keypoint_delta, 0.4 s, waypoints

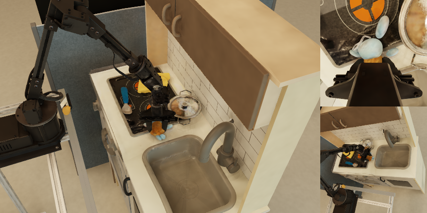R -10 683 601, 2 100 0, 100 -2 0, 32. Camera 775, 0 71 71, 100 0 0

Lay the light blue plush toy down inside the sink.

R505474489531499499467501499
